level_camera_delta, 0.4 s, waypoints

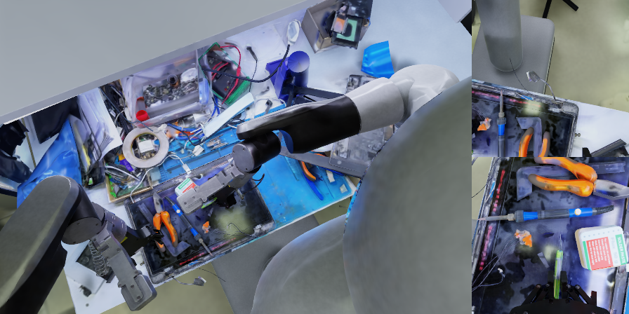R -55 792 118, -39 89 -24, -57 -3 82, 9. L -206 721 -9, 19 95 -25, -77 -1 -63, 67. Camera 819, 0 96 28, 100 0 0

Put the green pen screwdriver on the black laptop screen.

R501508500500500499516 L500500500500500500501
